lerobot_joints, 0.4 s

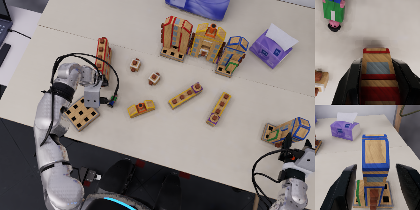R joints -22 -53 -11 17 43 27 18, 408 -347 153, 96 3 -28, 3 -100 -1, 48. L joints -68 59 -59 53 66 -66 -31, 346 303 43, 23 9 -97, -37 93 0, 31. Camera 137 -22 857, 26 12 -96, 43 -90 0
{"right_j1.pos": -21.8, "right_j2.pos": -52.8, "right_j3.pos": -10.8, "right_j4.pos": 16.8, "right_j5.pos": 42.7, "right_j6.pos": 27.3, "right_j7.pos": 17.6, "right_grip.pos": 59, "left_j1.pos": -67.5, "left_j2.pos": 58.9, "left_j3.pos": -58.6, "left_j4.pos": 52.6, "left_j5.pos": 66.2, "left_j6.pos": -65.9, "left_j7.pos": -31.4, "left_grip.pos": 38}

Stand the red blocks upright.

{"right_j1.pos": -21.8, "right_j2.pos": -52.8, "right_j3.pos": -10.8, "right_j4.pos": 16.8, "right_j5.pos": 42.7, "right_j6.pos": 27.3, "right_j7.pos": 17.6, "right_grip.pos": 60, "left_j1.pos": -68.6, "left_j2.pos": 60.7, "left_j3.pos": -57.6, "left_j4.pos": 51.1, "left_j5.pos": 63.3, "left_j6.pos": -67.8, "left_j7.pos": -35.6, "left_grip.pos": 0}
